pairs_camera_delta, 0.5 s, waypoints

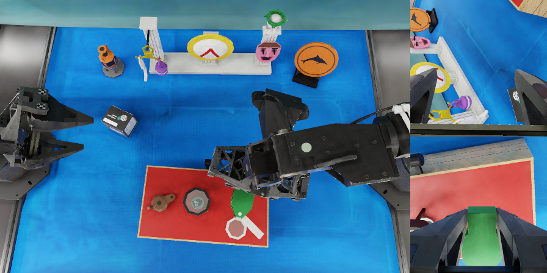R 77 81 527, -8 27 96, 96 28 0, 23. L -217 -3 503, 83 11 54, -48 63 61, 69. Camera 687, -1 -28 -96

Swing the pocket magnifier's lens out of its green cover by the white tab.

R: position x=+6 y=+7 z=+26 rotation rx=-0.5 ry=+6.4 rz=+2.8 grip=-23 | L: position x=+2 y=+1 z=-1 rotation rx=+0.3 ry=-0.5 rz=+0.4 grip=+1
